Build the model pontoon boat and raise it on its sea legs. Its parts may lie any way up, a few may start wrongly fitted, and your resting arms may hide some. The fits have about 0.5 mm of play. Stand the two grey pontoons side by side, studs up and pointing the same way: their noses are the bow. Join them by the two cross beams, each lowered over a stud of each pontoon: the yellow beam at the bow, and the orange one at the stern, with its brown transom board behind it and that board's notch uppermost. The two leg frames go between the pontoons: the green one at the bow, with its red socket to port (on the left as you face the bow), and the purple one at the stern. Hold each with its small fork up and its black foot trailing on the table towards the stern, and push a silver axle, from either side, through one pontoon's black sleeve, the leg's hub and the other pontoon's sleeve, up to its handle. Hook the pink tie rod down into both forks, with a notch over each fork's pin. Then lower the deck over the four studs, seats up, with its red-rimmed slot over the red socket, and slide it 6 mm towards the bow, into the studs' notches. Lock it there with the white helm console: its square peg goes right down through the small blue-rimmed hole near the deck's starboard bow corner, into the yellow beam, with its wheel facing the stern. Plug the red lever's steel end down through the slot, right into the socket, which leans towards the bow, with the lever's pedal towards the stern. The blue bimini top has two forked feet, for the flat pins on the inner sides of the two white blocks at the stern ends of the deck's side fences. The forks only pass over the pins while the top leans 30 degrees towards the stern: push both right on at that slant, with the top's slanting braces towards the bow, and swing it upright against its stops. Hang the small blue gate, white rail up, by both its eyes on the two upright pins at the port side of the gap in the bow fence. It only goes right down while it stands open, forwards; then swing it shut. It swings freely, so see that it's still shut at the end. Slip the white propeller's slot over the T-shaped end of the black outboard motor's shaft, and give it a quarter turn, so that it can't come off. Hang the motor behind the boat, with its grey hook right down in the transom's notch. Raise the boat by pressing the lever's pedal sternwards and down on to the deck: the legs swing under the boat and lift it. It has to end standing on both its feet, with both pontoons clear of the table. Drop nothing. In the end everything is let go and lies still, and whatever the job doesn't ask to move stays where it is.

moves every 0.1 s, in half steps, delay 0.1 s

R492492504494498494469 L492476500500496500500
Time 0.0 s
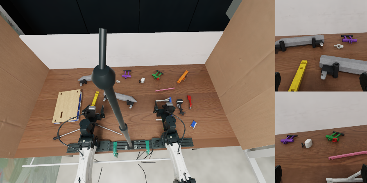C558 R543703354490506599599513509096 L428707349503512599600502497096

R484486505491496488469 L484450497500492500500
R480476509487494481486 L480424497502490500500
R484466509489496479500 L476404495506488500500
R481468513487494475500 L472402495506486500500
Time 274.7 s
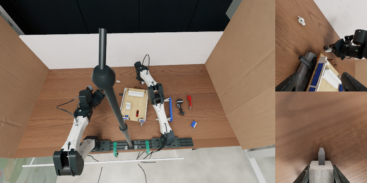C558 R514743432517591538594497465027 L443695369537547580555420521053

R444360501527498525490 L560470495493520512500
R434348501529498531490 L567466491493522512500
R444370499525498527490 L546468498498516508500
R444378493523500527490 L546468496498516508500
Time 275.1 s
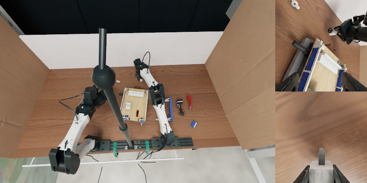C558 R509731433510589544593508465027 L453693366543554572562424520053

R444380489521500529490 L554470493494518508500
R437370487522500533490 L569468487492522508500
R447382487521498527490 L548470496498516504500
R451378488521500529490 L551486512498514504500
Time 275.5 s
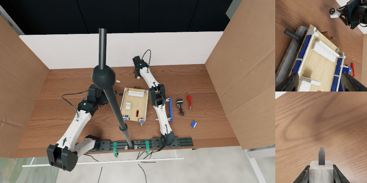C558 R504722433501587549591520463027 L461691364548560564567428518053

R457378486521502531490 L565502523496514504500
R461388488519502529490 L563506521496512504500
R453374482521500531490 L537494516500506502500
R447366473520498533490 L515480513
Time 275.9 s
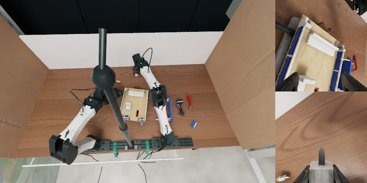C558 R501714433494584554587531462027 L470694365551565557570431516053

R439354469522498537490 L510474510
R451374472519496529490 L510480508
R454374468519496529490 L512480509
R454374466519494531490 L512480509
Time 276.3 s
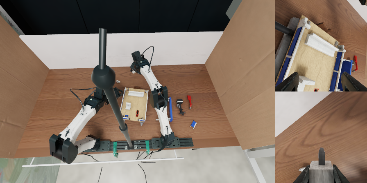C558 R496702431485580558582543462027 L470694366550564558570431516053

R448358461520494535490 L512480509
R456374462519494529490 L512480509
R456372458517494529490 L512480509
R458372454517492531490 L508486506
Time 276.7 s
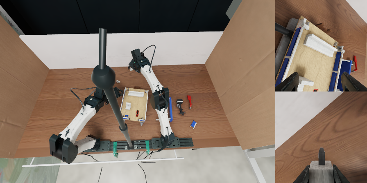C558 R491691428475574562575555464027 L471692366551564558570430515053

R454362450518492535490 L504492502
R462374454517492529490 L504496502
R464370448517492529490 L502496502
R463372444517490531490 L502498502
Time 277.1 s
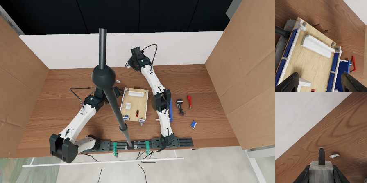C558 R488682426468569564569564466027 L471691367551563558570430515053

R459362438516490533490
R467376444517490527490
R469374440517490529490
R469370436517490531490
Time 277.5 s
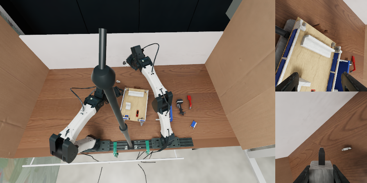C558 R484673421460564566563571469027 L471691367551563558570430515053

R467360428516488535490
R473380435515488527490
R472388427511488529490
R468392416506488532490
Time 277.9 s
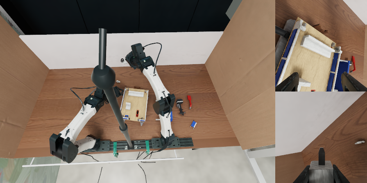C558 R482662417453557567555579472027 L471691367551563558570430515053

R468394412504486532490
R474438417493490524490
R480490425481492513490
R483524437476494505490
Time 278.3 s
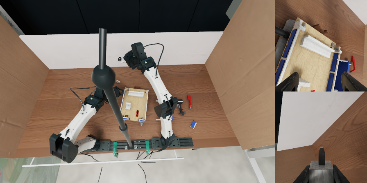C558 R479655409445553565546584470027 L471691367551563558570430515053

R485542441474494503490
R487542441474494501490
R489538441476496501490
R489530439478496501490
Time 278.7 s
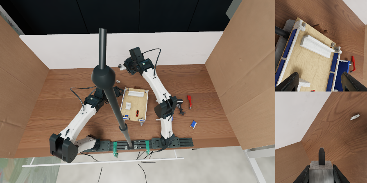C558 R478668404448566554548575455027 L471691367551563558570430515053

R493534436476496501490
R495528436478496501490
R497524432476498501490
R497524428476498499490
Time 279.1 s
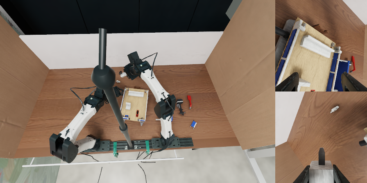C558 R479681399452577542551563442027 L471691367551563558570430515053

R497518432480498501490
R499520430478498499490
R501516428478500499490
R499512432480500499490
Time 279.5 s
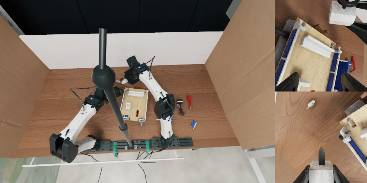C558 R480692392458586529553550431027 L471691367551563558570430515053

R497494446490498504490
R496488450492498504490
R498486450492498504490
R498486450492498504490
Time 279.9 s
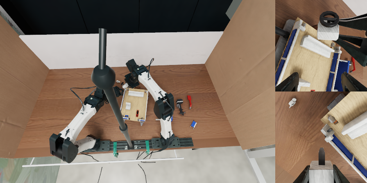C558 R481699387462590521553540425027 L471691367551563558570430515053

R496484454494496506490
R496480458498496506490
R496478458498496506490
R494476460498496506490
